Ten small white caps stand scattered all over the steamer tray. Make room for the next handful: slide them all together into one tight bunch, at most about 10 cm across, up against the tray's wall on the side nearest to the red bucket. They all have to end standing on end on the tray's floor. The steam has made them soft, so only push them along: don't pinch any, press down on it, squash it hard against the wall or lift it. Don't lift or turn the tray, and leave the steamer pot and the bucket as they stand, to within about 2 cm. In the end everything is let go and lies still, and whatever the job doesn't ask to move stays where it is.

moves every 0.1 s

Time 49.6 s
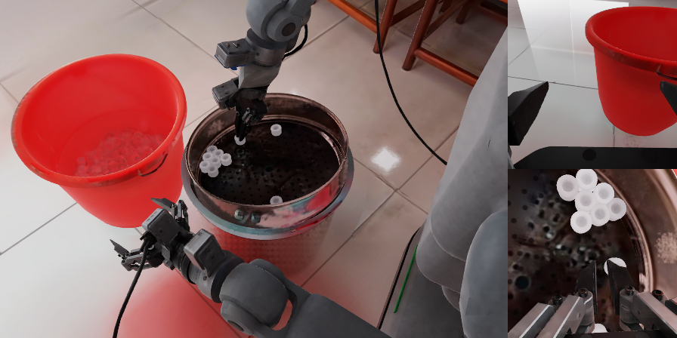C555 R491690404477597488449499586012e559544433 L443679348424528558560495580101e578670258

R501500504501495501500
hold
hold
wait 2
R501499506502494503500
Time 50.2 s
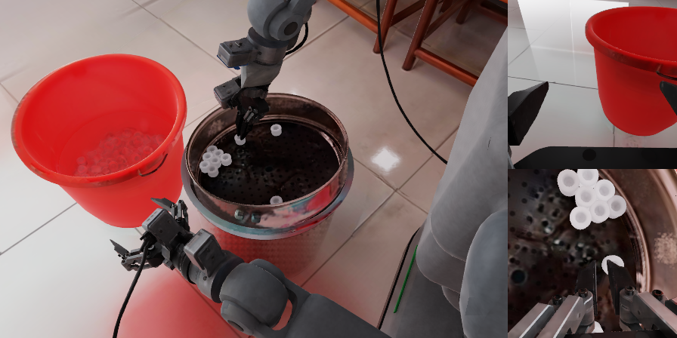C555 R491690405476596488444497583012e560544433 L443679348424528558560495580101e578670258

R503499512504487506500
R506501513504487505500
R507501511503490504500
R505501508503492504500e508500507
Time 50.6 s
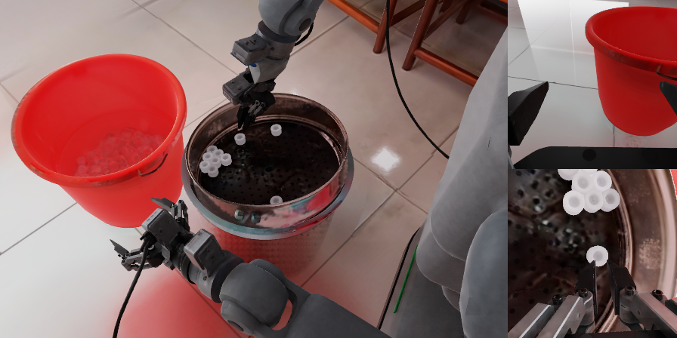C555 R492689410470595489431487571012e562542435 L443679348424528558560495580101e578670258

R504501504502496502500
R503501502501496501500
R503501504501494502500
R503501507501494503500
